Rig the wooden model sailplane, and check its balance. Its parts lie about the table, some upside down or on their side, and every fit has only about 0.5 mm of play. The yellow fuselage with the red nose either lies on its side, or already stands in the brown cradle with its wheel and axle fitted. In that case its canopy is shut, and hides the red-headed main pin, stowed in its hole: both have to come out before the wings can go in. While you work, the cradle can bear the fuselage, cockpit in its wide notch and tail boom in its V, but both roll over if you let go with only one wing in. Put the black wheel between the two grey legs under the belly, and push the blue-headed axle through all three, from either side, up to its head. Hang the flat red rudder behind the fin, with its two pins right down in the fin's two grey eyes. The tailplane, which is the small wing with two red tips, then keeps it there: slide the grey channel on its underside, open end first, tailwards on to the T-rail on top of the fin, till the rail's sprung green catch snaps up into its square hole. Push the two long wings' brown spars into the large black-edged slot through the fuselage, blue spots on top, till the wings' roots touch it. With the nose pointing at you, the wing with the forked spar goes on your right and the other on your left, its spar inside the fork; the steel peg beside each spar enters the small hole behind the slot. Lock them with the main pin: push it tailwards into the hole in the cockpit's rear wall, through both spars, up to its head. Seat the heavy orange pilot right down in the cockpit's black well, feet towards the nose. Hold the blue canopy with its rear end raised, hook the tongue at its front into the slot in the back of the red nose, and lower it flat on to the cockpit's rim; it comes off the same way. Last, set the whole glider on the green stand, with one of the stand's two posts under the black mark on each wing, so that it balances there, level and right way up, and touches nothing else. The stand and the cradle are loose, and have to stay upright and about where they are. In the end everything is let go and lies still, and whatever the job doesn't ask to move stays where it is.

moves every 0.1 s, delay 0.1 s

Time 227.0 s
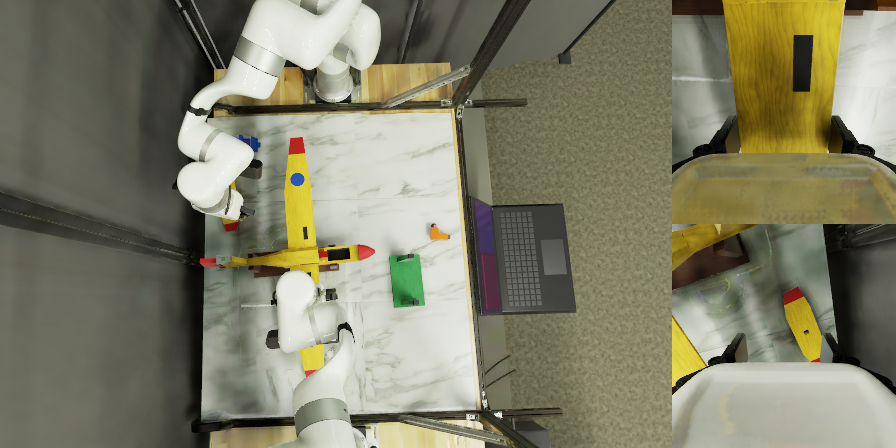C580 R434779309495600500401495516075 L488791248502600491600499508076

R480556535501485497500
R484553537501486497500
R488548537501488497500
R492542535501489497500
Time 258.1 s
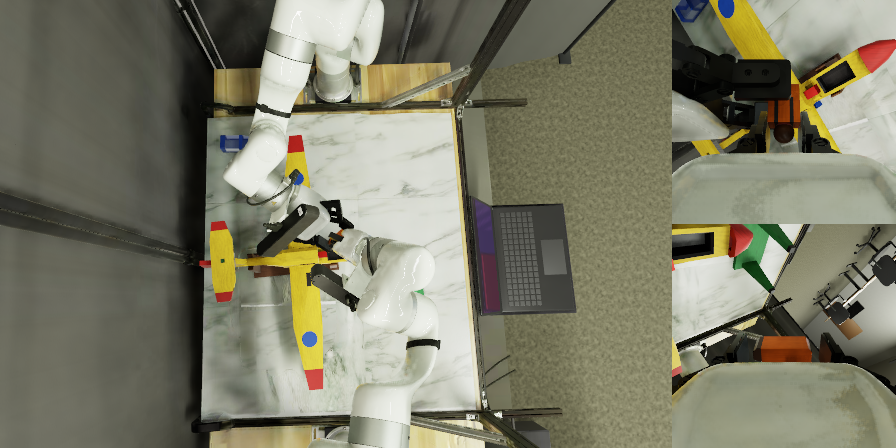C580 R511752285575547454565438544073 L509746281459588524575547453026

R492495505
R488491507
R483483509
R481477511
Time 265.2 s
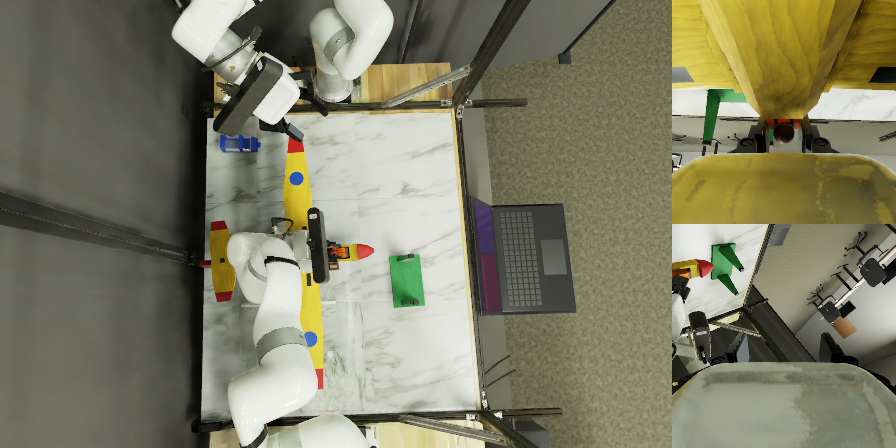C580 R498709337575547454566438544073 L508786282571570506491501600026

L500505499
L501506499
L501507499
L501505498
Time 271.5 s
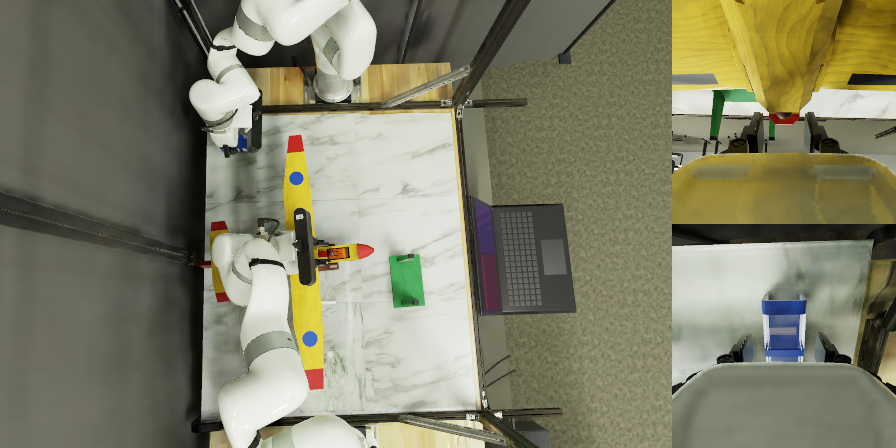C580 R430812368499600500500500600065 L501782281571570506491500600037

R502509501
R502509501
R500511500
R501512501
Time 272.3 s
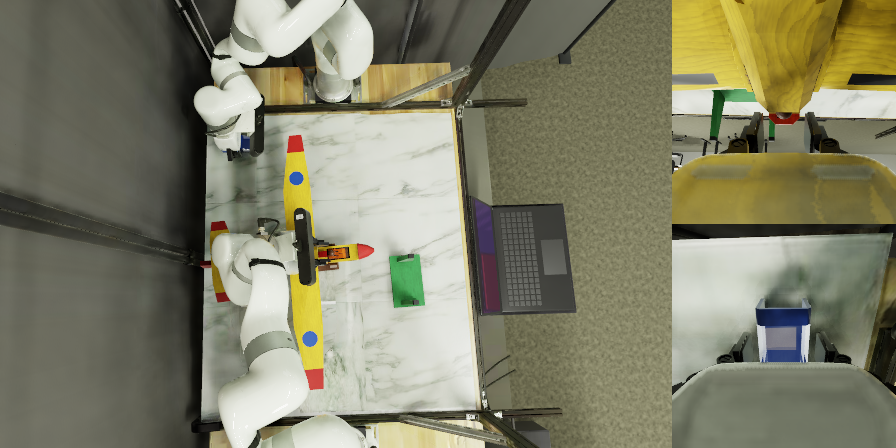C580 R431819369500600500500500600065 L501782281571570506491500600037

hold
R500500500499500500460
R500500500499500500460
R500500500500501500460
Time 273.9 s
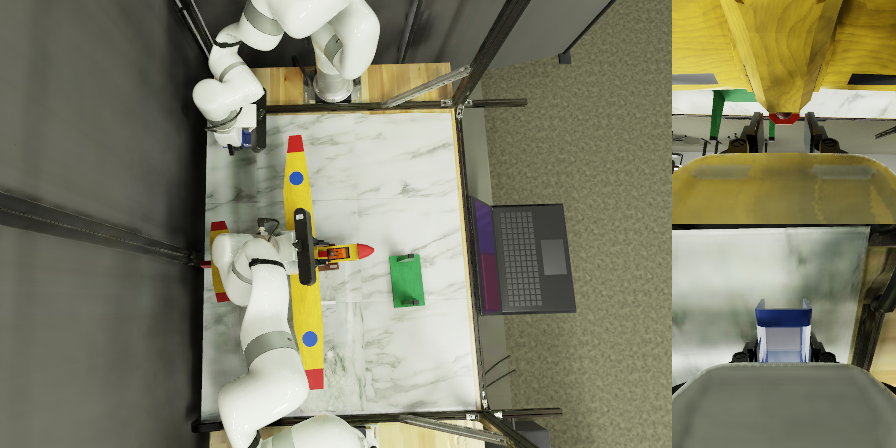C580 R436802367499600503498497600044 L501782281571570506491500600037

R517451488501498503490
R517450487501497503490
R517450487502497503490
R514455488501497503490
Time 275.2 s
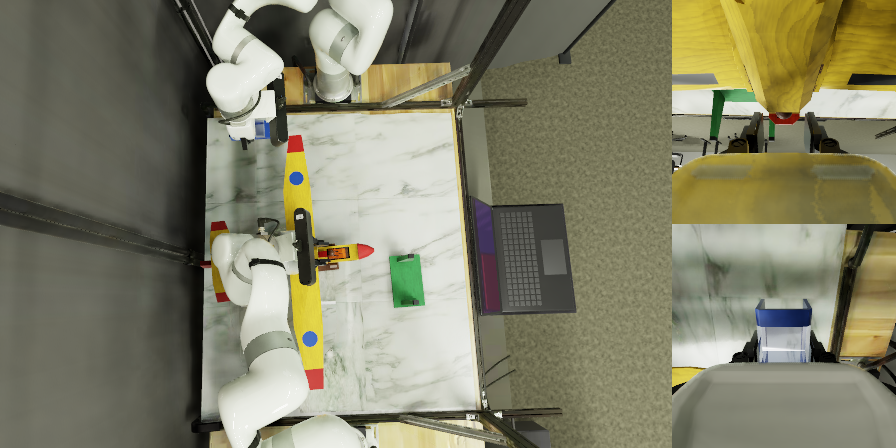C580 R449770360494600507493493599044 L501782280571570506491501600037

L500482480
L500476472
L500468465
L501465459
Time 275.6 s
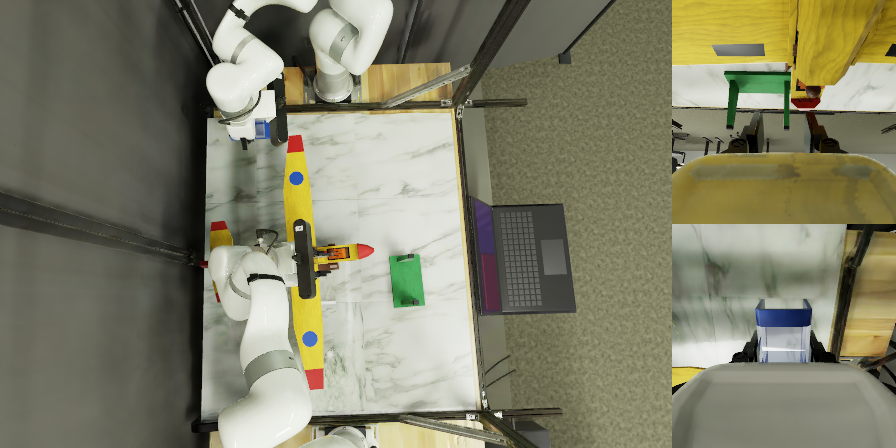C580 R449770360494600507493493599044 L502773269571570505492501600037

L500463457
L500464457
L500468463
L500472468
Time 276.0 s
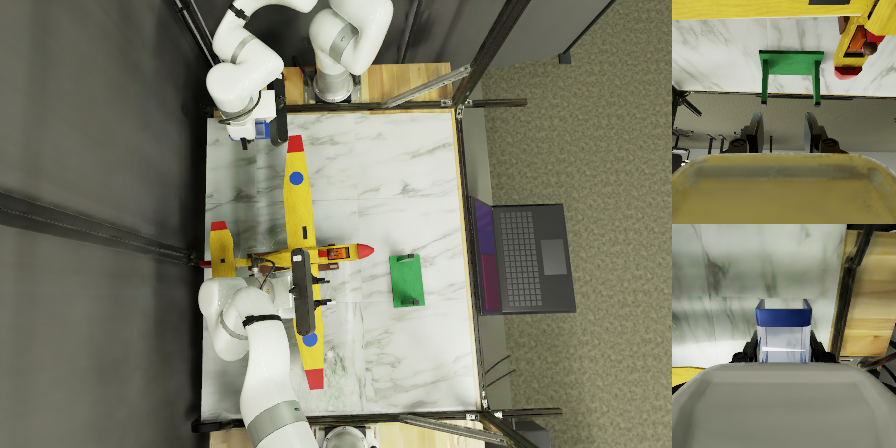C580 R449770360494600507493493599044 L502759252571570506492501600037

L500480477
L500487486
L500494493
L499498498
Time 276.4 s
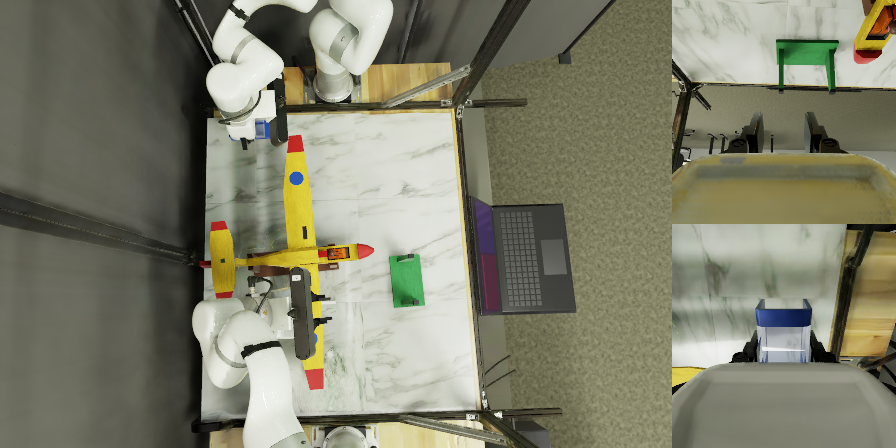C580 R449770360494600507493493599044 L502753245571570506491500600037

hold
hold
R500500496501500501490
R500498486502500502490
R502497473502500503490
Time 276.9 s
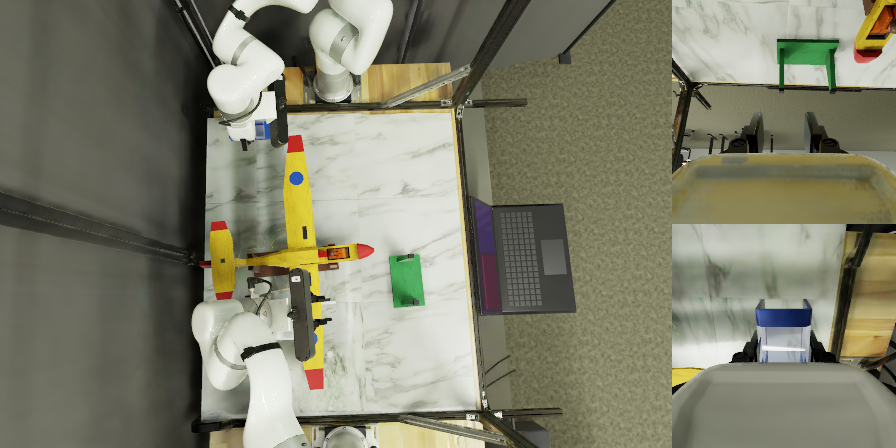C580 R449769357492599508494491599044 L502753245571570506491500600037

R505496460502499505490
R510497448502498506490
R517498437502498508490
R525501428501498509490
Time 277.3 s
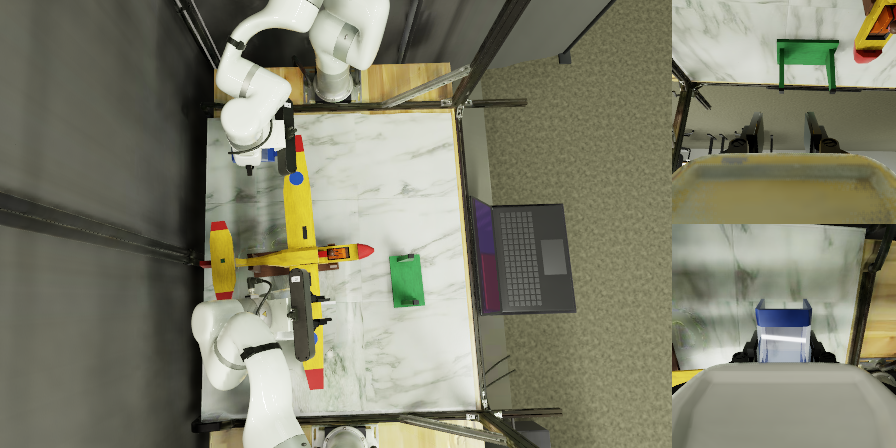C580 R453768337483598511495488599044 L502753245571570506491500600037

R536504423499498509490
R547508422498497510490
R556511425496497510490
R563514431495497509490
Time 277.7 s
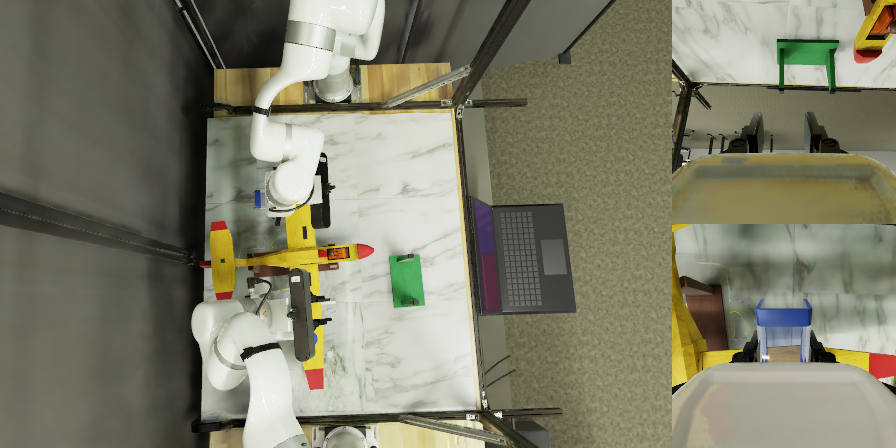C580 R472771306468594508495490599044 L502753245571570506491500600037

R566516440495496508490
R565517450494496506490
R558515462494497505490
R545512474496497504490
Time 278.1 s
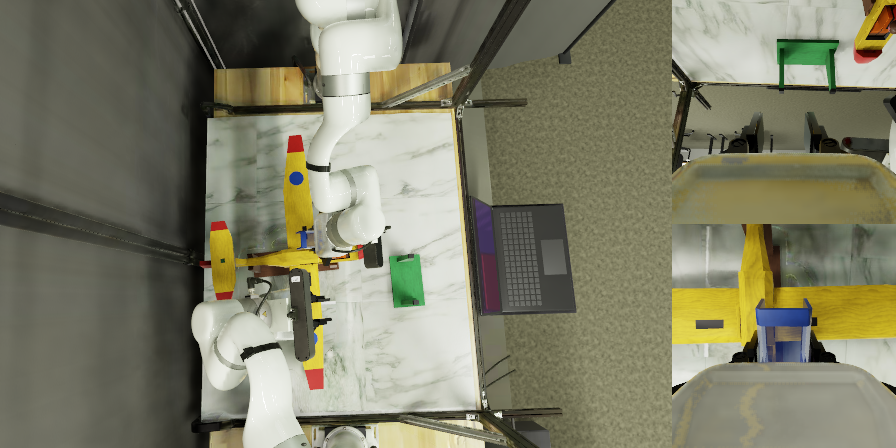C580 R498777285458591498492499600044 L502753245571570506491500600037

R527508485498498502490
R510503495
hold
hold
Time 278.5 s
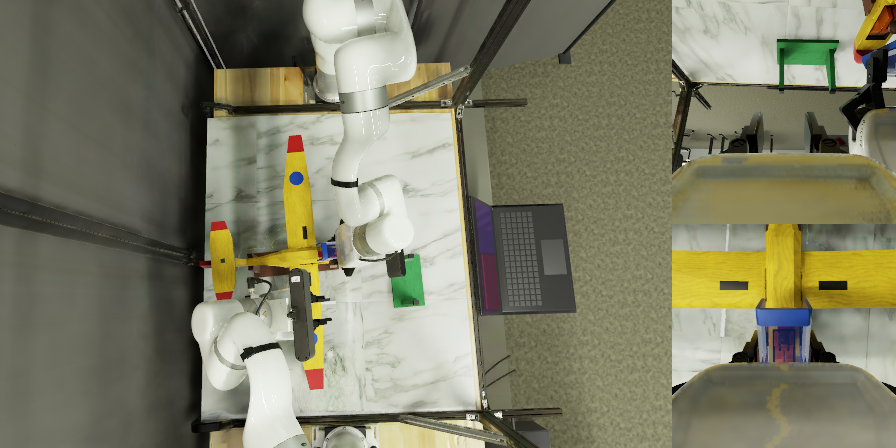C580 R505779281457590496490500600044 L502753245571570506491500600037

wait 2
R500504500
R500508500
R499510501499500500490
R499511501
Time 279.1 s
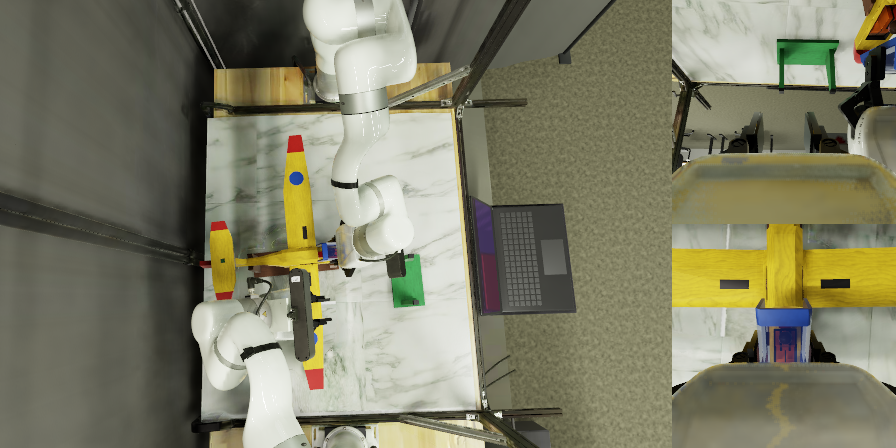C580 R505781281457590494490502600044 L502753245571570506491500600037

R499510502
R499507501
R500507501501500499490
R501507500501500498490
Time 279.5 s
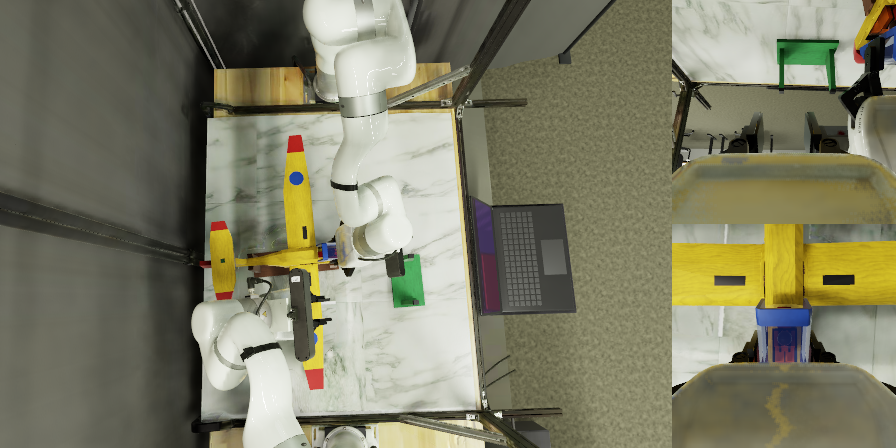C580 R505784281457590494490502600044 L502753245571570506491500600037

R502507501501500495490
R503506501501500493490
R501503501500500496490
R501503500500500495490
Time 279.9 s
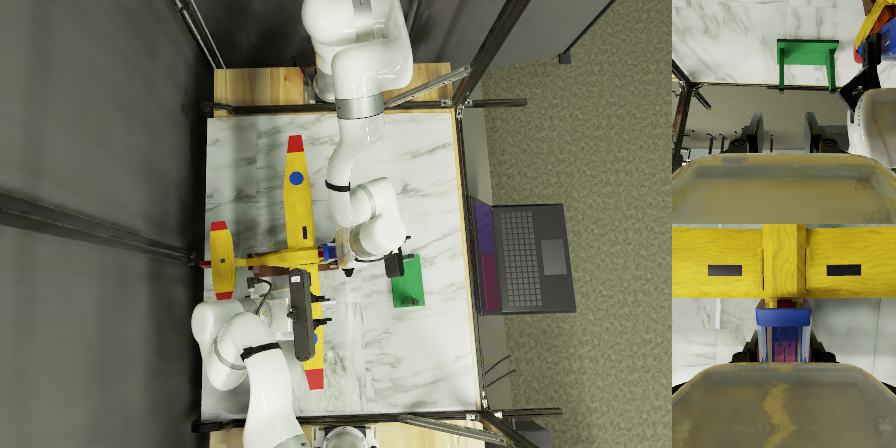C580 R507786281464593495490501599044 L502753245571570506491500600037

R502505501501500493490
R499503501501501495490
R500503500501500494490
R500504500501500492490
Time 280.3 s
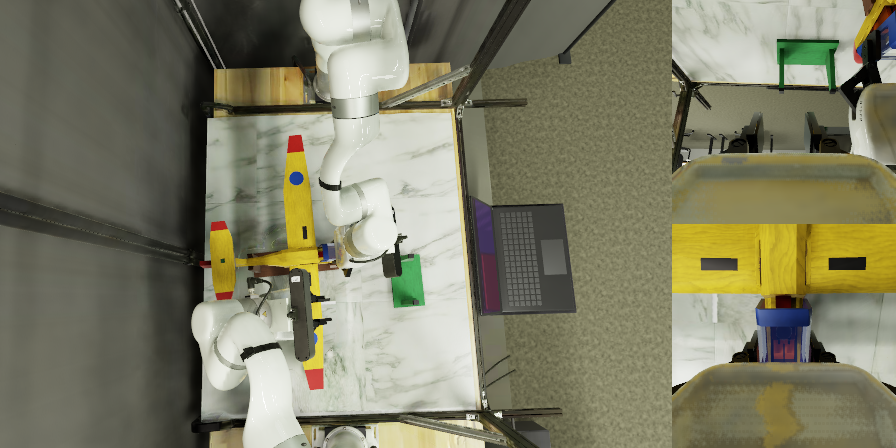C580 R507788281473596497490501599044 L502753245571570506491500600037

R499503500500501495490
R499502500500500495490
R499503500501500493490
R498503500500501495490
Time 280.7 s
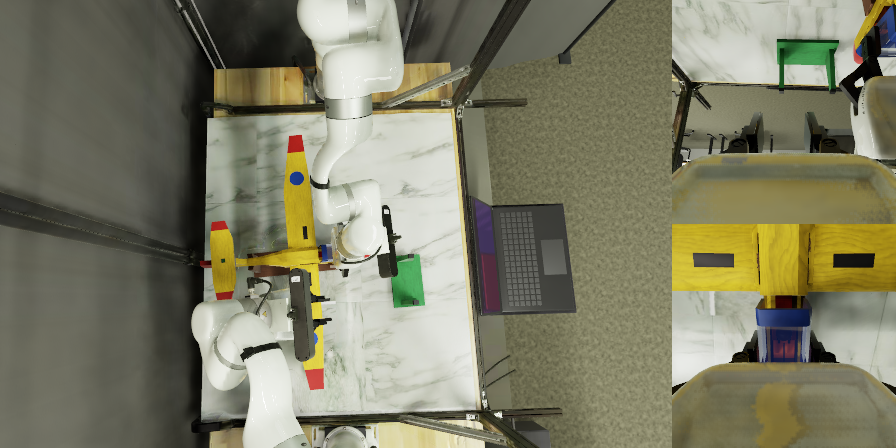C580 R507789282482598498490501600044 L502753245571570506491500600037

R498503499500500495490
R499504500501500493490
R499503500501500494490
R499503500500500494490
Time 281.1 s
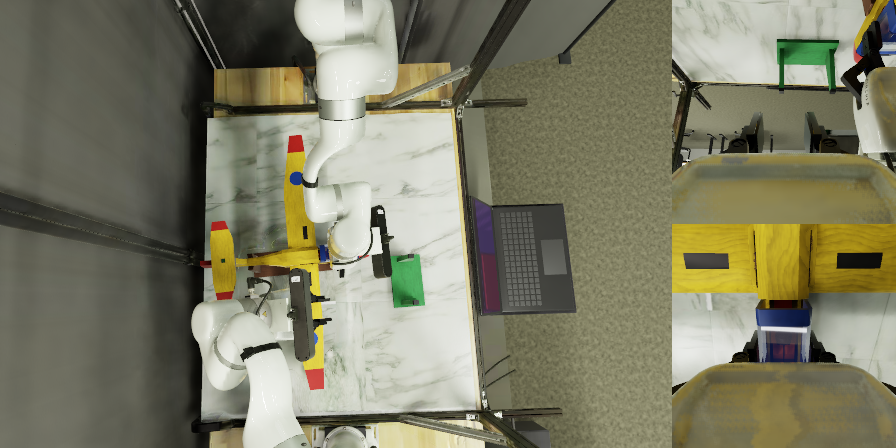C580 R507791281491600498490501600044 L502753245571570506491500600037

R499504499500500493490
R498503500501500495490
hold
hold
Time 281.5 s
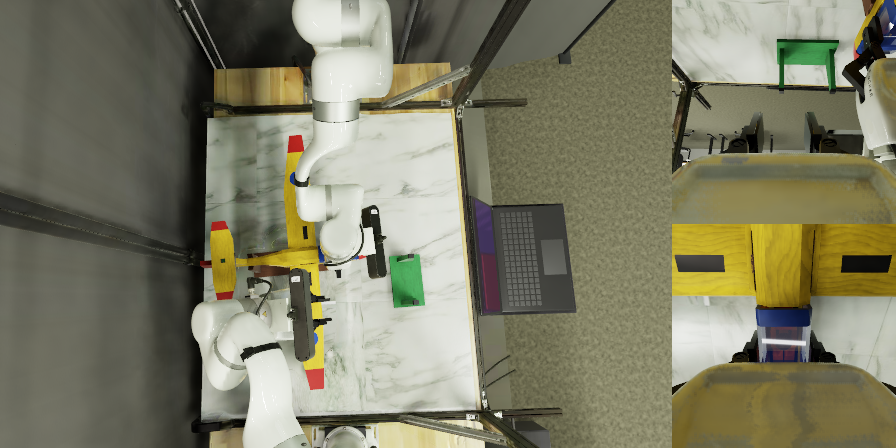C580 R507792281498600499490501599044 L502753245571570506491500600037

hold
hold
R500500499500501500514
R500500500500501500513
R500500500500500500511
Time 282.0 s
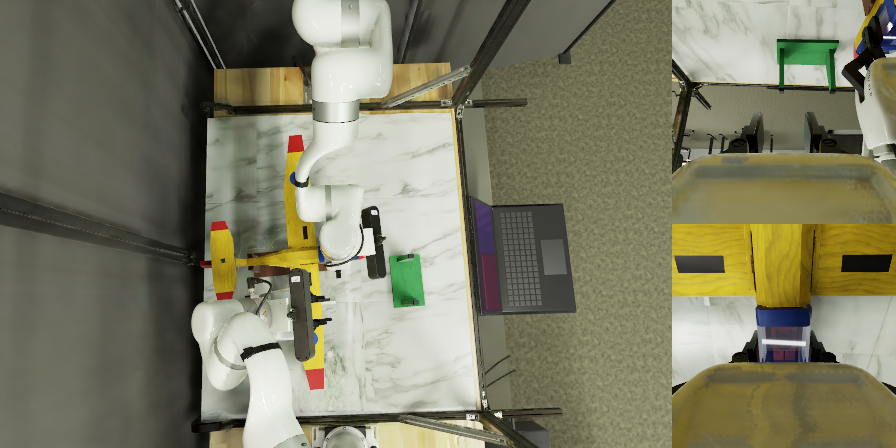C580 R507792281498600499491501600052 L502753245571570506491500600037

hold
hold
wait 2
R500498500
R500496500
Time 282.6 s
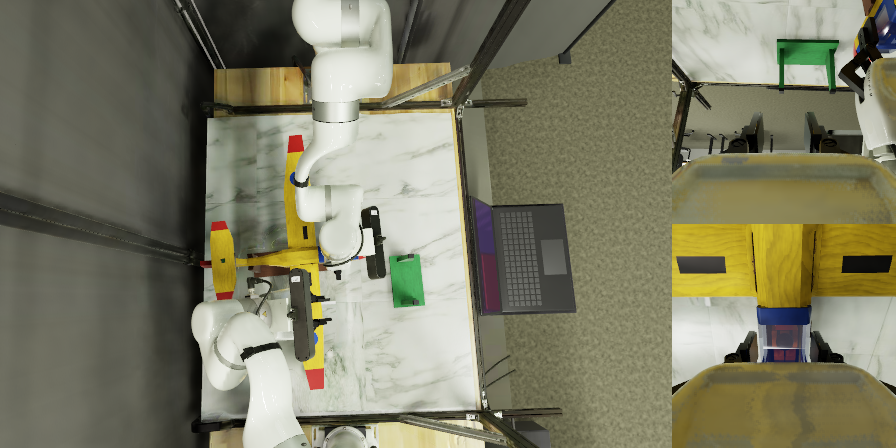C580 R507792281498600499491500600055 L502753245571570506491500600037

R500488500
R500482499
R499476499499497500500
R498475501499494500500
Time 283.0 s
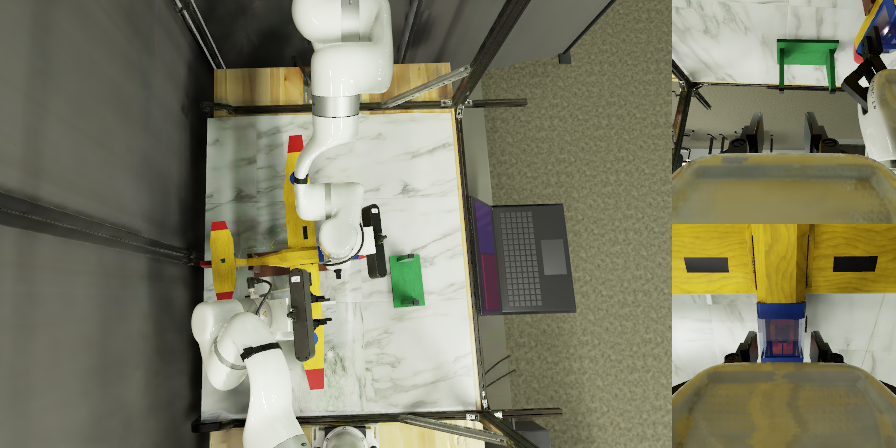C580 R507786282498600500488500599055 L502753245571570506491500600037

R495477504499491500533
R492481506500488500533
R490485508501486499524
R490487509501485499507
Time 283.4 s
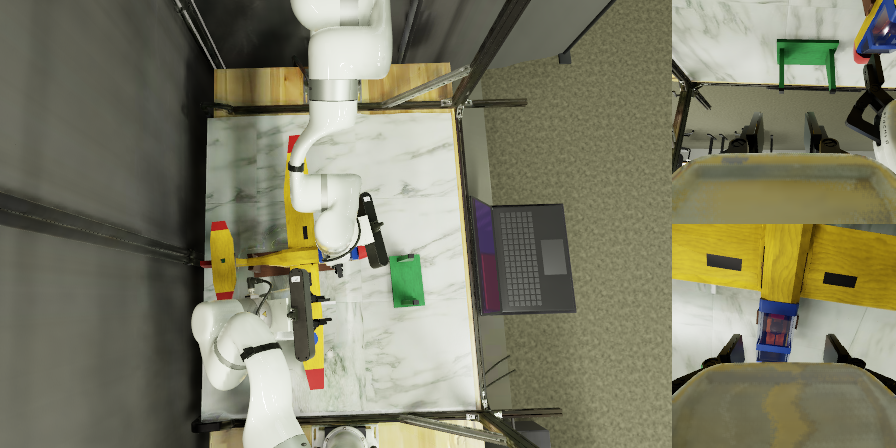C580 R504778284498600500470500596087 L502753245571570506491500600037

R489487510500485500500
R490488510500484500500
R489488510501484500500
R489488510501484500500
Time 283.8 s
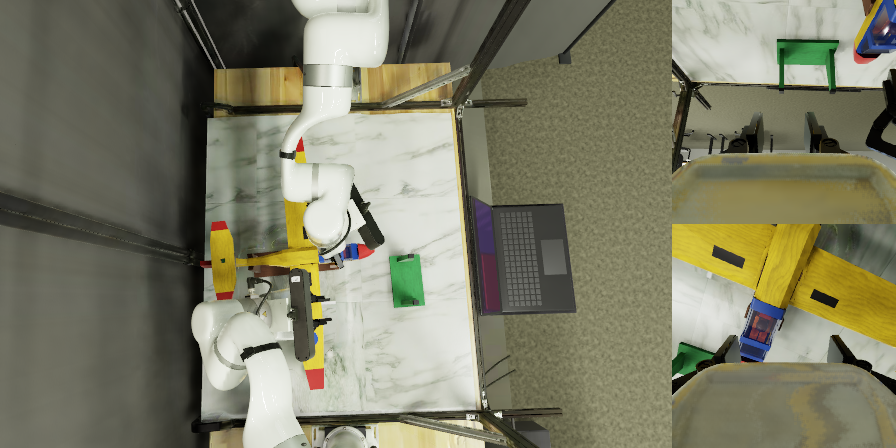C580 R499773289498600500448499585088 L502753245571570506491500600037

R489487510500484500500
R489488510501484500500
R491490509501487500500
R492490507500489500500
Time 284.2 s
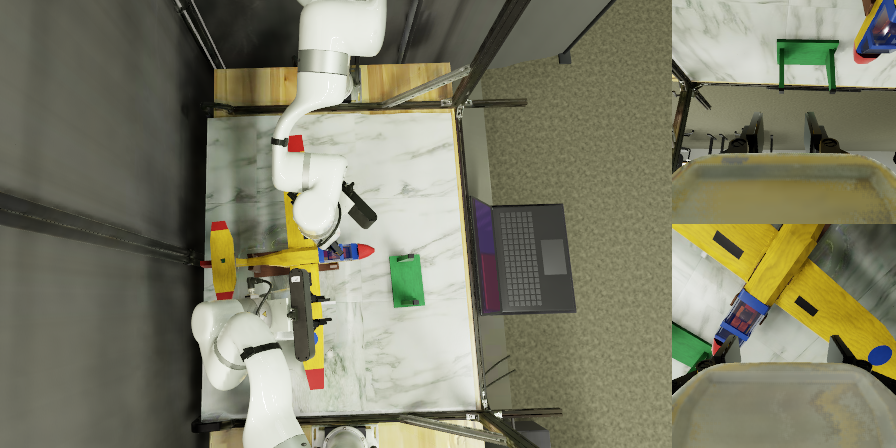C580 R495768293498600501429498570088 L502753245571570506491500600037

R494493506500491500500
R496496504500495500500
R498498502
hold
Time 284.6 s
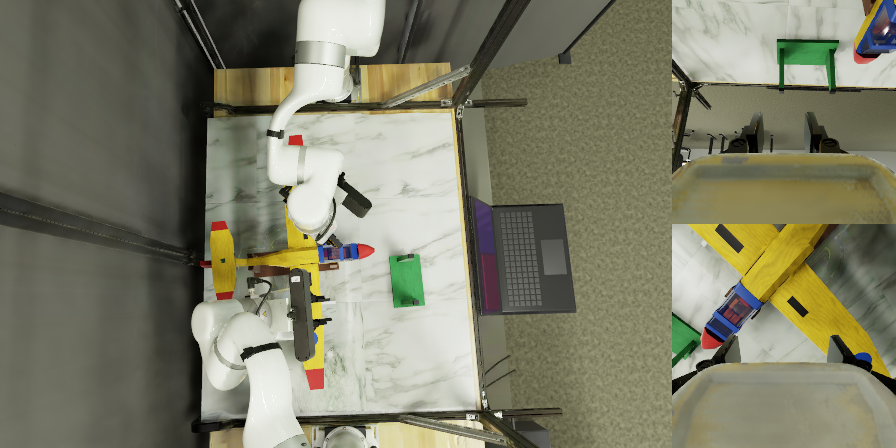C580 R493766295498600501423498564088 L502753245571570506491500600037

hold
hold
L500502500501501501500
L498509499503505504500
L496519497505511509500
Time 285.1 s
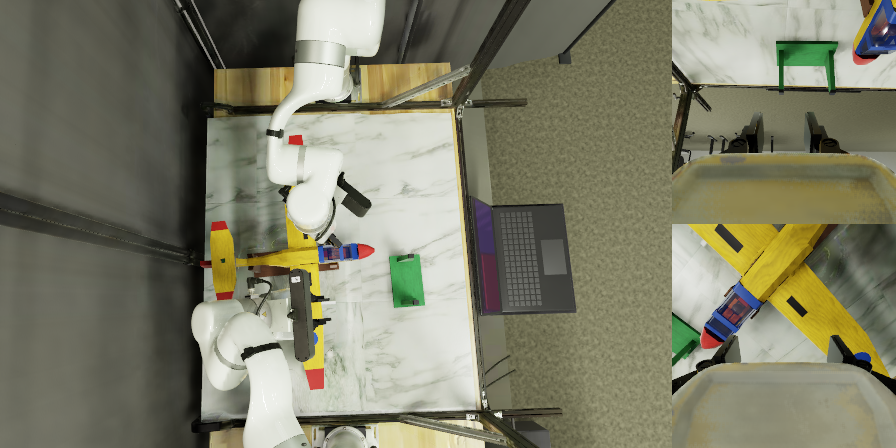C580 R493766295498600501423498564088 L501754245569572505494498600037

L495526496507516512500
L493530495509521514500
L491533495510525516500
L489533496511529516500
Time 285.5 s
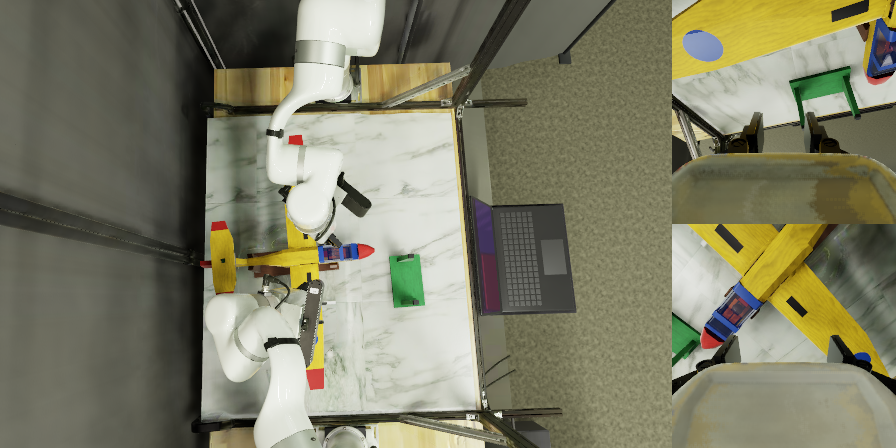C580 R493766294498600501423498564088 L497767243552586498527486595037

L489531498511533517500
L488529501510536517500
L490525504509538516500
L492521506508537514500
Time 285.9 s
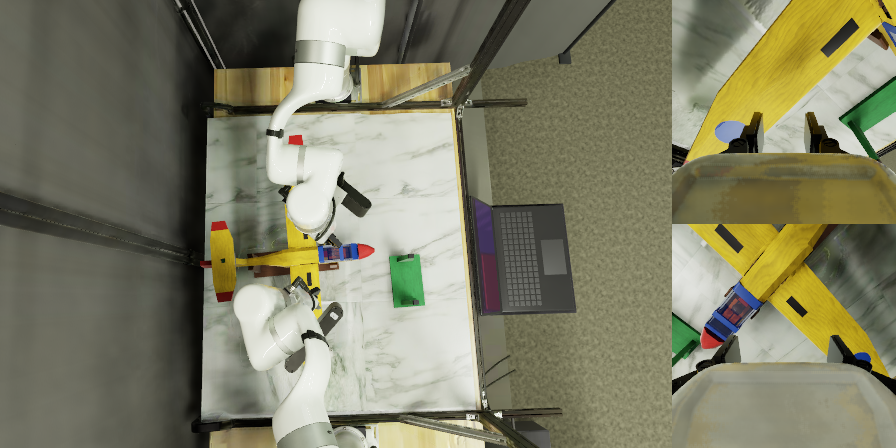C580 R493766294498600501423498564088 L490779244524597492576486563037

L495517507507535512500
L497513508506532511500
L499509508504527509500
L501506507503520506500
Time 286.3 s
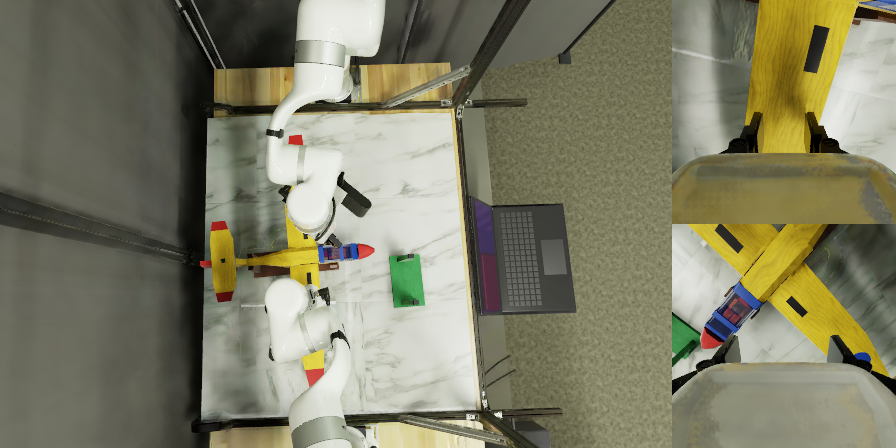C580 R493766294498600501423498564088 L488784247504600495598497519037

L502504504502511503500
L502502500500504501500
L501500500
hold
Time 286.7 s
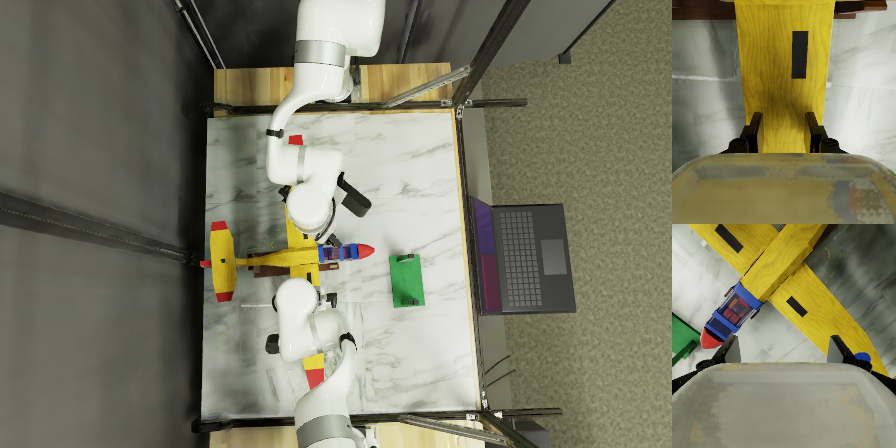C580 R493766294498600501423498564088 L488785248500600496600500509037

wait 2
R499502501500498500500
R497505503500494500500
R494511507501489499500
R491516510502485499500
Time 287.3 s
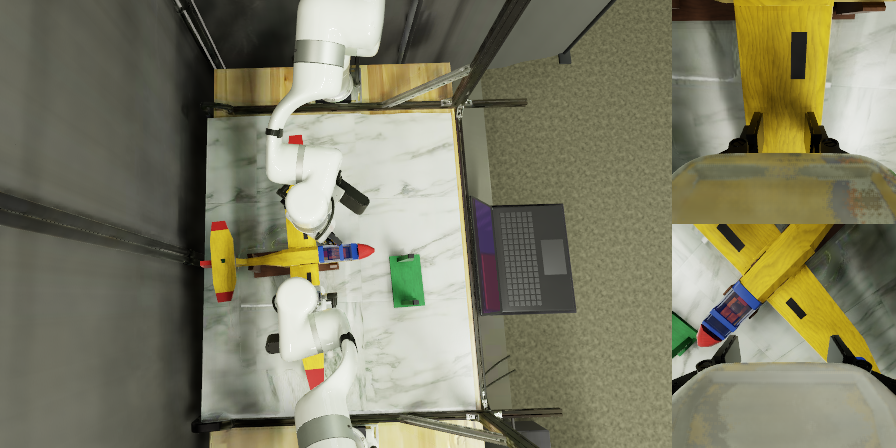C580 R492767295499600501417498555088 L488785249500600496600500509037

R490519513502482500500
R489521516501479499500
R488523518501478499500
R489524520502478499500
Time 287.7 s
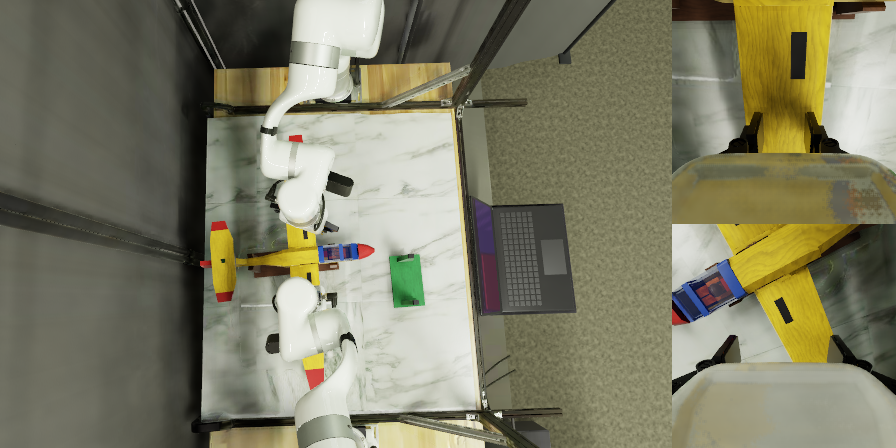C580 R487775301499600501403499526088 L488785249500600496600500509037

R490523520502479499500
R491520518502482499500
R493517516502484499500
R495513512501488499500
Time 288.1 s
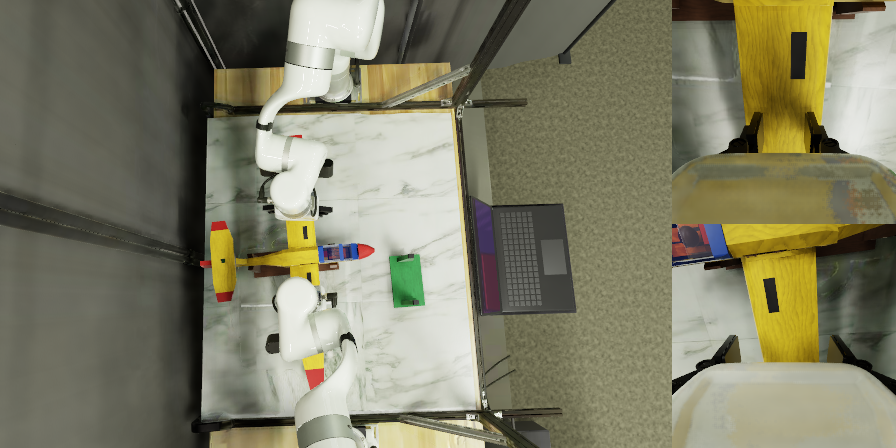C580 R483783307499600503400499496088 L488785249500600496600500509037

R497508508500494499500
R500504504
R501501502
R500501501
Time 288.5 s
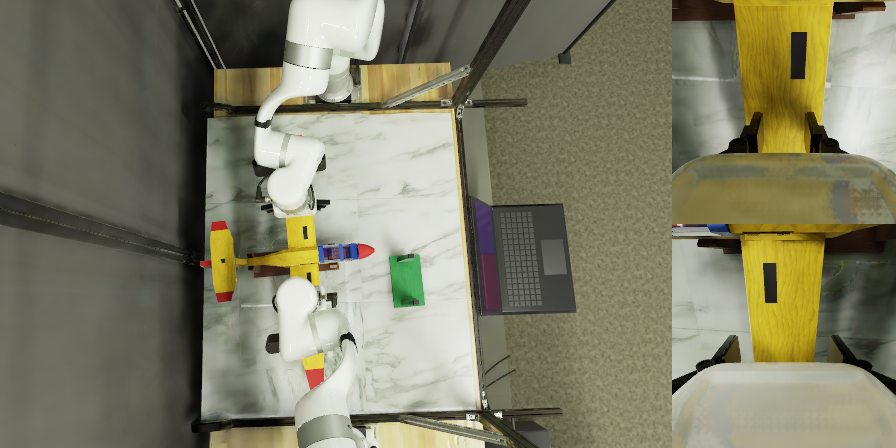C580 R482785309500600503400500491088 L488785249500600496600500509037

hold
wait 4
L500500500500500500540
L500500500500500500540
L500500500500500500540
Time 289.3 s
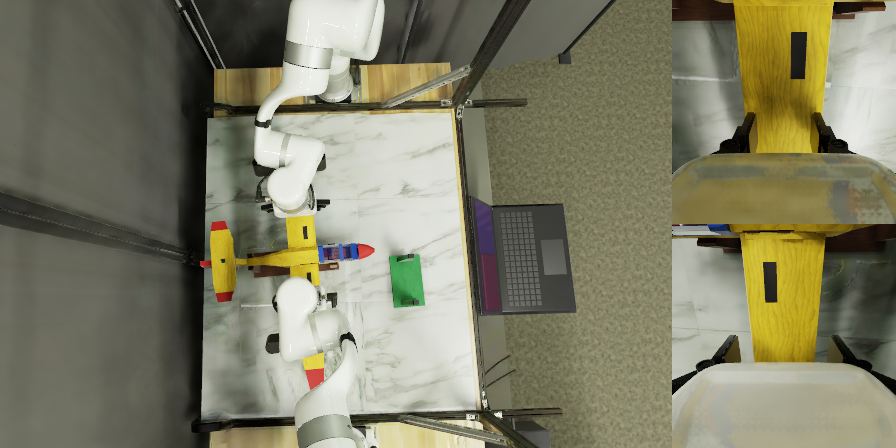C580 R482785310500600503400500491088 L488785249500600496600500509067

L500500500500500500521
L500500500500500500510
hold
hold
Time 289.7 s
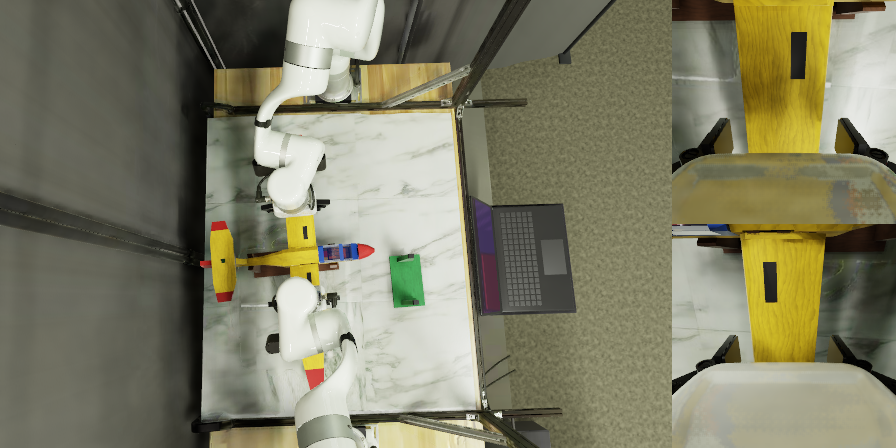C580 R482785310500600503400500491088 L488785249500600496600500509088

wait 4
R500503500 L499504500
R500506500 L499507500
R500507501 L500509499
R500504501 L500506499
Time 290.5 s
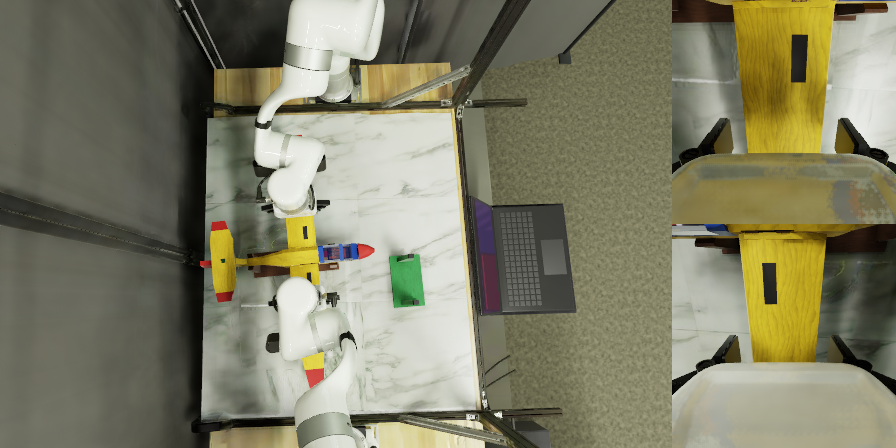C580 R482787309500600503400500491088 L488787249500600496600500509088

R500504500 L500505498
R500505500 L500505499
R500506501 L500506499
R500505501 L500506499
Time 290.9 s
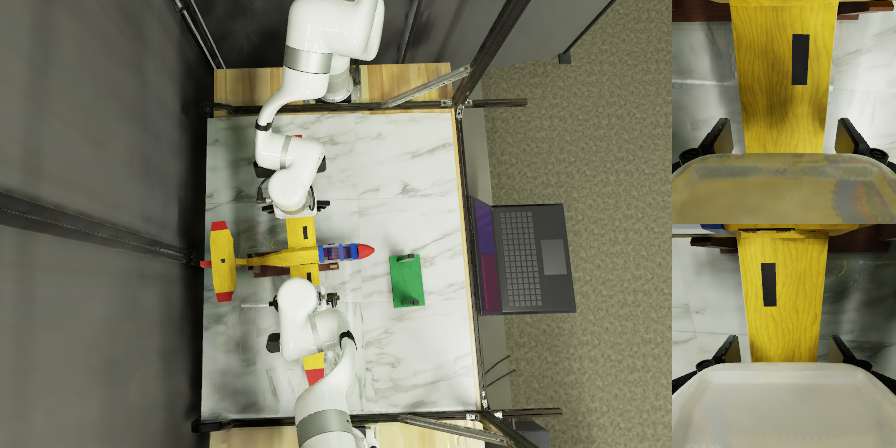C580 R482789310500600503400500491088 L488789249500600496600500509088

R500504501 L500505499
R500503500 L500505499
R500503500 L500504499
R500503500 L500504499
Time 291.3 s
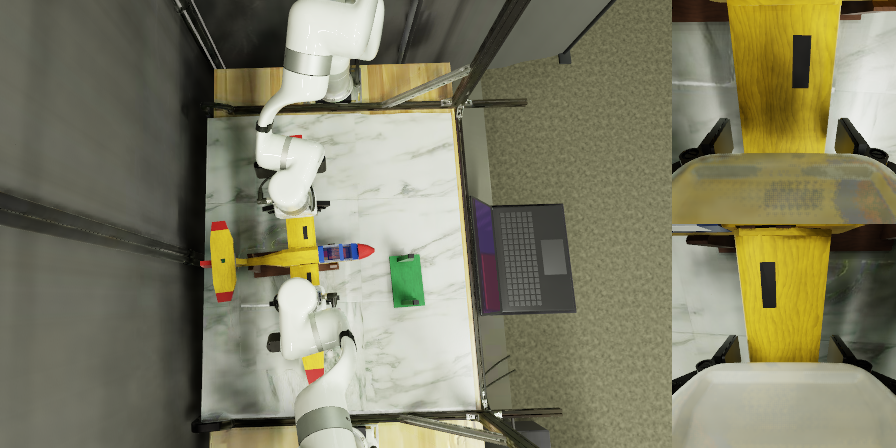C580 R482790310500600503400500491088 L488791249500600496600500509088

R500502500 L500504499
R500502500 L500504499
R500502500 L500503499
R500503501 L500503499
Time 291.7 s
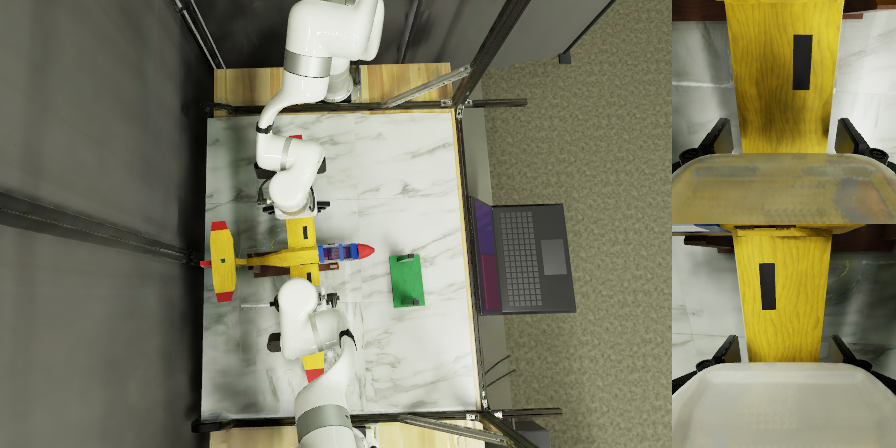C580 R482791310500600503400500491088 L488792249500600496600500509088

R500502501 L500503499
R500502500 L500503499
R500502500 L500503500
R500502500 L500503499
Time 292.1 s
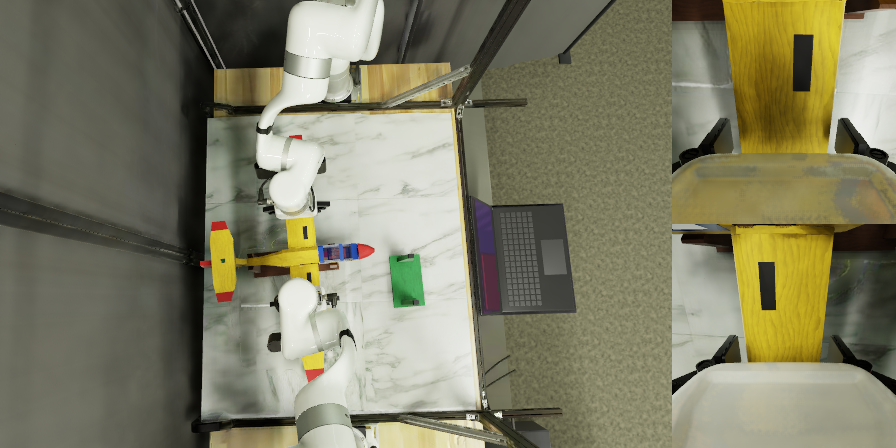C580 R482792310500600503400500491088 L488793249500600496600500509088

R500502500 L500503499
R500502500 L500503499
R500502500 L500503499
L500502499
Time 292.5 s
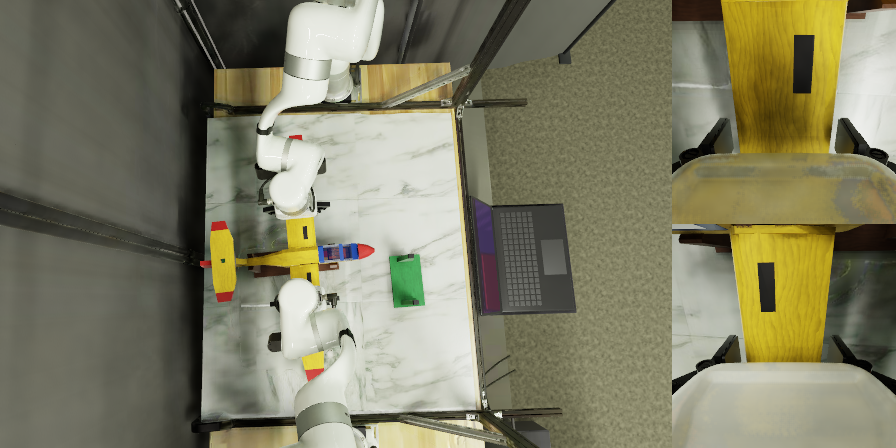C580 R482793310500600503400500491088 L488794248500600496600500509088

hold
hold
hold
R500500500500500500460 L500501500500500500460
R500500500501500500460 L500501500500500500460
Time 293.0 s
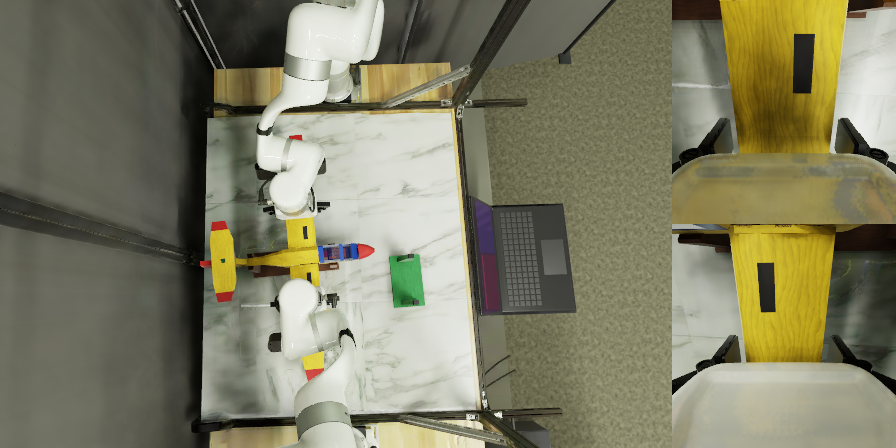C580 R482793310500600503400500491078 L488794248500600496600500509079

R500500500500500500460 L500500500500500500460
R500500500500500501460 L500500500500500500460
R500500501500500501460 L500500500500500500460
R500500500500500500460 L500500500500500500460
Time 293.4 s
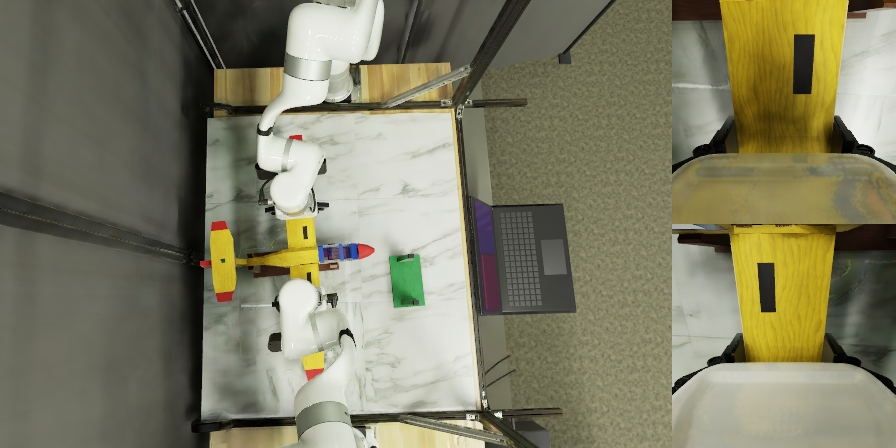C580 R482793310499600503400500491076 L488794248500600496600500509076

hold
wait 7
R500499500 L500499500
R500497500 L500497500
R500491500 L500491500
